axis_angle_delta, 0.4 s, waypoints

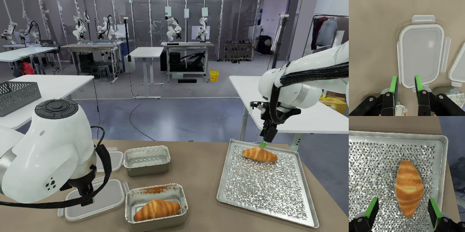R 649 -408 100, 9 23 -97, 94 -34 1, 83. L 347 214 110, 30 14 -95, 85 41 32, 28. Camera -80 -44 573, 90 1 -44, 1 -100 -1

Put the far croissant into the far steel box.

right position: 0.4 -0.6 0.0; rotation: 1.00 0.00 0.07 0.4
left position: 0.0 0.0 0.0; rotation: -0.21 0.41 -0.89 0.1; gripper: 2.9
